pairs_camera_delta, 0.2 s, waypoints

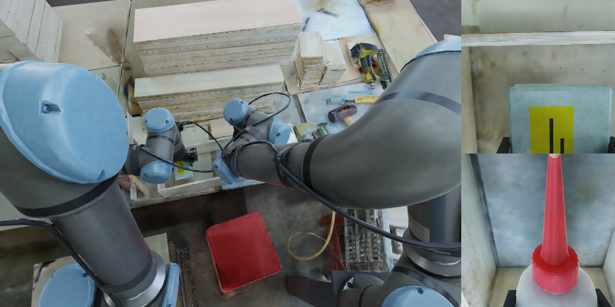R 174 -38 929, 51 26 82, -22 -88 42, 54. L -184 46 917, 3 42 91, 98 -21 7, 67. Camera 938, -3 -43 -90

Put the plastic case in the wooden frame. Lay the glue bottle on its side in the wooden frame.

R: position x=+1 y=+6 z=+10 rotation rx=-0.1 ry=+0.0 rz=+0.1 grip=-40 | L: position x=-1 y=+5 z=+10 rotation rx=+0.0 ry=-0.1 rz=-0.2 grip=-40
